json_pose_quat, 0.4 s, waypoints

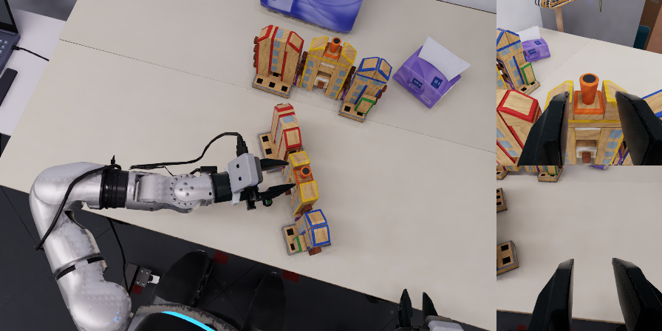R 236 -302 143, 87 24 -43, 25 -97 -2, 30. L 323 -6 216, 61 -77 -20, -78 -62 -1, 35. Camera 137 -22 857, 26 12 -96, 43 -90 0
{"right": {"position": [0.236, -0.302, 0.143], "rotation": [0.077, -0.840, -0.100, -0.527], "gripper": 0.030}, "left": {"position": [0.323, -0.006, 0.216], "rotation": [0.272, 0.698, -0.338, 0.569], "gripper": 0.035}}

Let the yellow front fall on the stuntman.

{"right": {"position": [0.237, -0.302, 0.143], "gripper": 0.031}, "left": {"position": [0.347, -0.034, 0.205], "rotation": [0.271, 0.699, -0.338, 0.569], "gripper": 0.036}}
